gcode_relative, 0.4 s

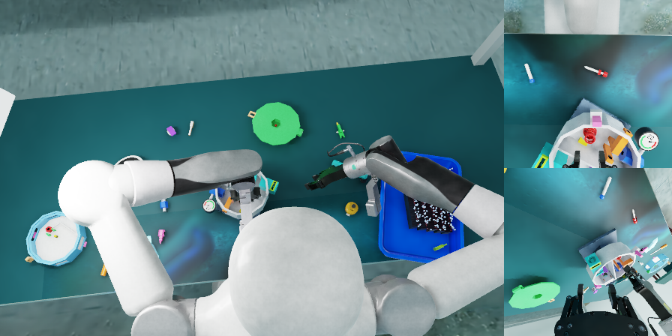R 354 -148 207, 6 59 -81, -63 65 42, 40. L 338 54 147, 0 -1 -100, -2 100 -1, 29. Camera 8 51 1260, 36 -2 -93, -9 -100 -1

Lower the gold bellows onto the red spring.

T1 G91 G1 X-10.7 Y-39.6 Z-26.9 A-9.6 B3.9 C-12.2 S40.3
T2 G91 G1 X1.1 Y0.3 Z-0.3 A0.1 B-0.3 C0.1 S28.9
